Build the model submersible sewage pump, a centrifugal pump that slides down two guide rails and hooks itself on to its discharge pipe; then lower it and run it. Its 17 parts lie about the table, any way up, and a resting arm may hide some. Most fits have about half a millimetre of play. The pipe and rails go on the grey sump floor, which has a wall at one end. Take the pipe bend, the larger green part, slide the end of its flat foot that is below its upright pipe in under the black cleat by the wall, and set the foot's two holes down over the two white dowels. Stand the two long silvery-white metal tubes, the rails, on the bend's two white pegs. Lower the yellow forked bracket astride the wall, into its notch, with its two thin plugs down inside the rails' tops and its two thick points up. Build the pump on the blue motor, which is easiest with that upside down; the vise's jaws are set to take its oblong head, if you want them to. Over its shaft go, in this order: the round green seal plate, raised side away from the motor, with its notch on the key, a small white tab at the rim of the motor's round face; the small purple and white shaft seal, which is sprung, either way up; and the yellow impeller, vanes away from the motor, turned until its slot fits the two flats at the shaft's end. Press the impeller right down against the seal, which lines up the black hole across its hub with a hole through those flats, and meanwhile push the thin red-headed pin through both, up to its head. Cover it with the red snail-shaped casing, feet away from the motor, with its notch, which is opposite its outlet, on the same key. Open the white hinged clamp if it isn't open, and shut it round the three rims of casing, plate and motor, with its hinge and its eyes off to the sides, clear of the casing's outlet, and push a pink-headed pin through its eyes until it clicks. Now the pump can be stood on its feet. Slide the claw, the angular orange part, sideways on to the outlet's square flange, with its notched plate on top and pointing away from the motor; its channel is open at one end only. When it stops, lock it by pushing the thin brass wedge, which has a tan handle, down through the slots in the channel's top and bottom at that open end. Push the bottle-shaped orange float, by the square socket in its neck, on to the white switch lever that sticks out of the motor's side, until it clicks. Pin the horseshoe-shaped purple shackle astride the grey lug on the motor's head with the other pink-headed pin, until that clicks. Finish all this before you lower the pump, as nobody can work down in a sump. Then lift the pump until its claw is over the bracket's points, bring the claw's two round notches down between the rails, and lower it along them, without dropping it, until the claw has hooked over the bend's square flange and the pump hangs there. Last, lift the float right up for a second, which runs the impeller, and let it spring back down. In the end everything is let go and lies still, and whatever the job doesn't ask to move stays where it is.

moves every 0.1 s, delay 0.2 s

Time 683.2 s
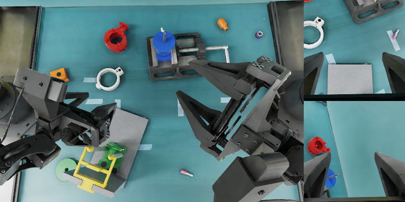C577 R510575276428527564523422558053 L469613275543570558589477462073

L475510471496514501500
L474511468496515501500
L473511469495515501500
L476511473496514501500
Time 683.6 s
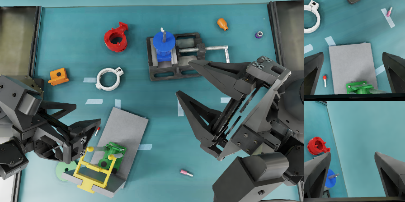C577 R510575276428527564523422558053 L461613267551572547583473451073

L475511472496515501500
L474511470495515502500
L477511473496513502500
L477514473497514503505
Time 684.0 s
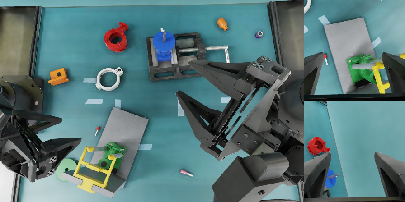C577 R510575276428527564523422558053 L453613259558574533574468441073

L474516472498515503505
L476516473499514503500
L476521473501514505500
L476527473503514506500
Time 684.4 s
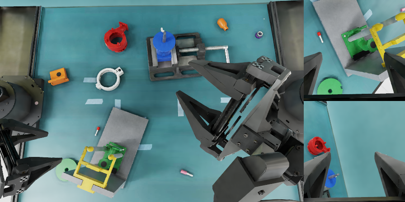C577 R510575276428527564523422558053 L444614249563576515561463430076

L474530472504514507500
L476536474508512508500
L479542478511510509500
L480546481513509509500
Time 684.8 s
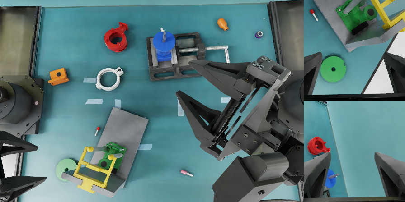C577 R510575276428527564523422558053 L435619240561579504551465421077

L486536487510506507500
L488538490511504507500
L489544491513503507500
L487549490515503508500
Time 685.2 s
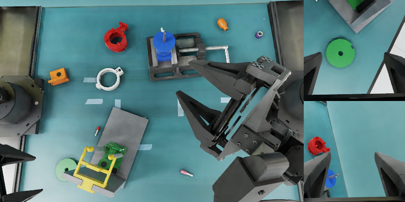C577 R510575276428527564523422558053 L430628234556583505545475414077

L489539494512502507500
L493536497510500506500
L496534498508500504500
L497533498507499504500
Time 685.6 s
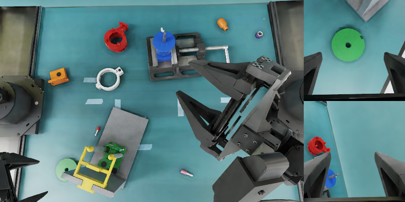C577 R510575276428527564523422558053 L426640231549586514543490410077

L497530499507499504500
L498525501506499503500
L500521502505499502500
L501519504504499501500
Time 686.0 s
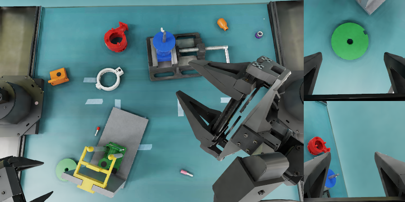C577 R510575276428527564523422558053 L426648230546587518543496410077

L501519505503499501500
L502519506503498501500
L502520508504498501500
L502520508504498501500
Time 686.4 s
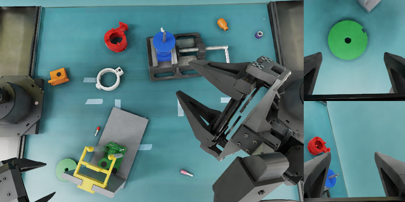C577 R510575276428527564523422558054 L426651229546587518543496410077

L501517509504499501500
L500514509504498502500
L500513509504498502500
L500512508504498502500
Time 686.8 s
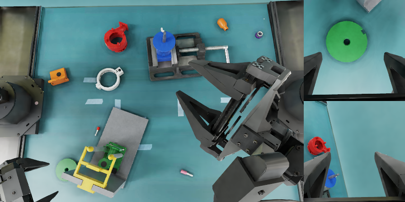C577 R510575276428527564523422558054 L427653229547587517543495410077

L499512507504498501500
L499512508504499501500
L499508506503499501500
L499505504
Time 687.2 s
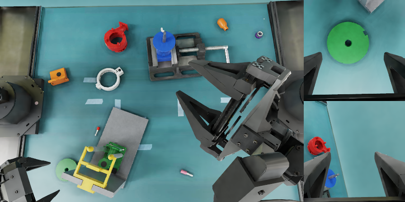C577 R510575276428527564523422558054 L427654230546587519543497410077

L500503502
hold
hold
hold
